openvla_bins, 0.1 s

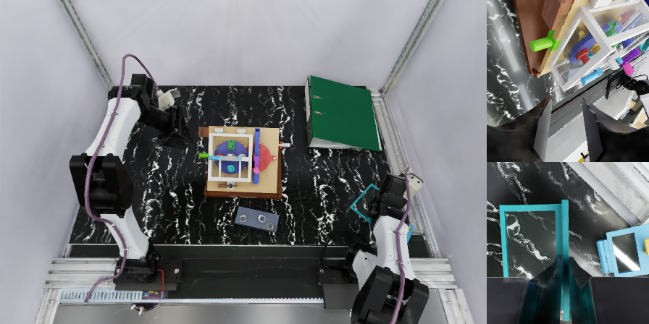R 446 146 965, 52 -5 86, 69 61 -38, 7. L -172 -61 926, 63 26 73, 77 -30 -56, 36. Camera 968, -1 -51 -86

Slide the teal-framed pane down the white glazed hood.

125 118 125 126 124 118 0 128 128 128 128 128 128 107
